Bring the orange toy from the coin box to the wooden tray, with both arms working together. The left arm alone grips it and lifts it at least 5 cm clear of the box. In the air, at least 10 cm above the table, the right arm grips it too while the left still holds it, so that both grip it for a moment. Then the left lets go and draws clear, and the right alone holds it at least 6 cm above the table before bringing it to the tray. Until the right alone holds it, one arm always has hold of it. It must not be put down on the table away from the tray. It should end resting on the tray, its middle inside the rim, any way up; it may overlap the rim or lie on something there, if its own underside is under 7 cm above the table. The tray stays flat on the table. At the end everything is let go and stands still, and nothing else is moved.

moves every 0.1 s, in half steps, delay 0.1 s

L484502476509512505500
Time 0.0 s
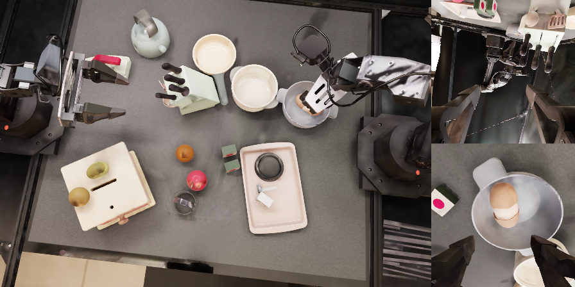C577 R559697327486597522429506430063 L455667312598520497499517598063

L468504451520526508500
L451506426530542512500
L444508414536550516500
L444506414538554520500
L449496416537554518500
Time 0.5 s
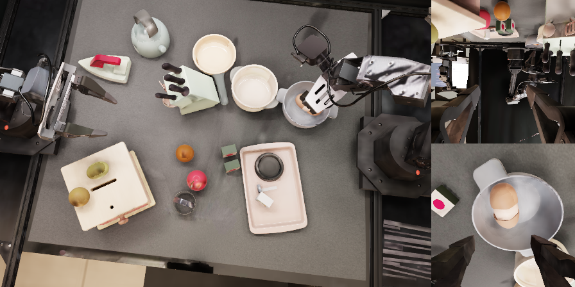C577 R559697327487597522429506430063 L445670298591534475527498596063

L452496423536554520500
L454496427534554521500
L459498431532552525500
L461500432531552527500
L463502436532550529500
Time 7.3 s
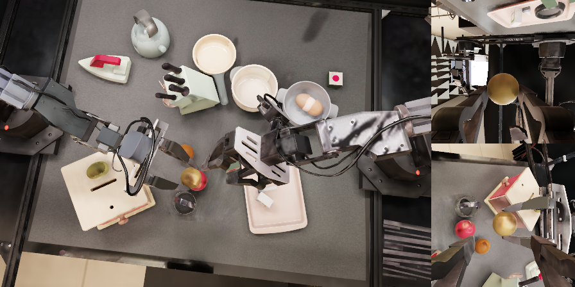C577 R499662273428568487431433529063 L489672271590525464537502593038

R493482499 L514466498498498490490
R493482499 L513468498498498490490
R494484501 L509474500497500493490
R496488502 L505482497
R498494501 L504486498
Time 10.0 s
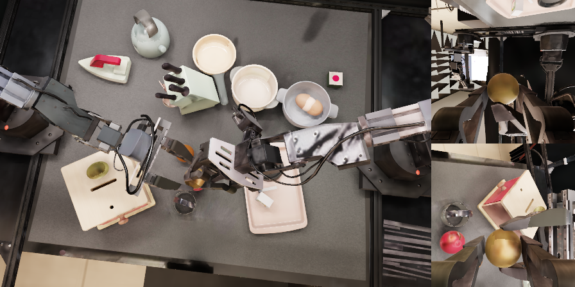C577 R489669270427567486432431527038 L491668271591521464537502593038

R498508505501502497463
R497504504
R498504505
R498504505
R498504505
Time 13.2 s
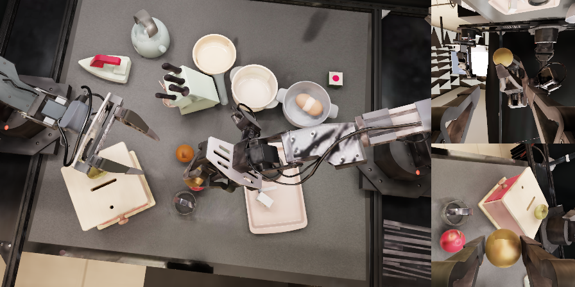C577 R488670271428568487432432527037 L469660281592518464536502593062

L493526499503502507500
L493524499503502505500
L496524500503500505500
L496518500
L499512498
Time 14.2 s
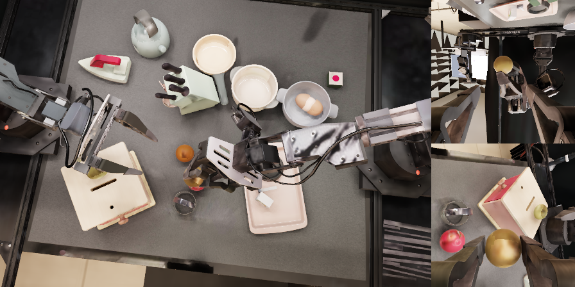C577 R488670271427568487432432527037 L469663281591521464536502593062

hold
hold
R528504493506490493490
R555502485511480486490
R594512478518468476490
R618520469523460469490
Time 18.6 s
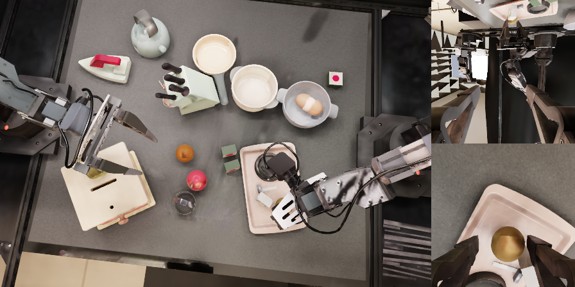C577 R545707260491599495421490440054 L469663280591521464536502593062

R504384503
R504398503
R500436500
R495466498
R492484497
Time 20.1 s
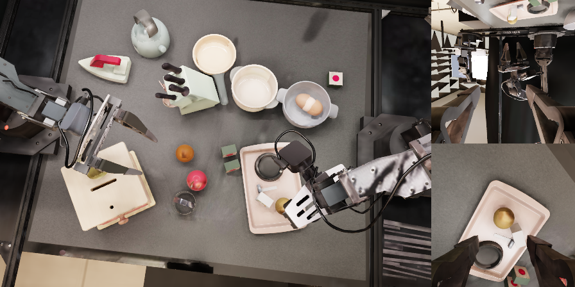C577 R546689260489599494421488440054 L469663280591521465536502593062

hold
hold
hold
hold
hold
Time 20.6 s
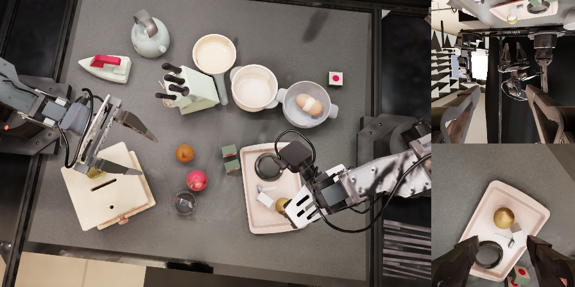C577 R546689260489599494421488440054 L469663280591521465536502593062

hold
hold
hold
hold
hold
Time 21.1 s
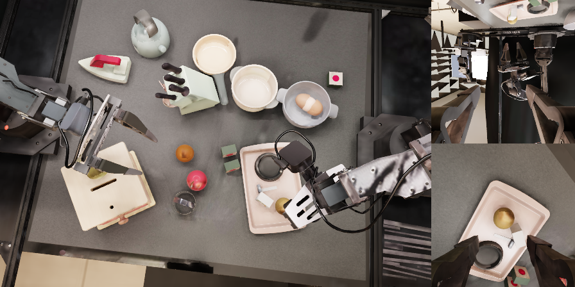C577 R546689260489599494421488440054 L469663280591521465536502593062

done
